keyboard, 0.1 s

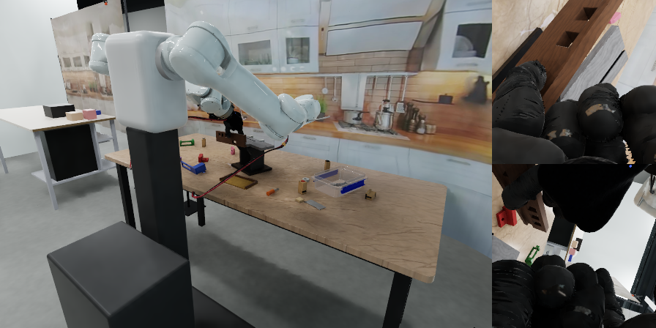R 15 181 1202, -97 -17 -15, 20 -38 -90, 60, tips -26 -114 197, -25 -189 196, 6 -121 123, 17 -127 123, 27 -118 106. L -62 311 1209, -24 92 31, 82 2 58, 12, tips 2 123 194, -7 150 197, 3 115 136, 20 117 137, 34 114 113. Camera 485, 0 34 94, 100 0 0

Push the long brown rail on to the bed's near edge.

R> z2 L> d1 f5 w1 i2 j1 x12
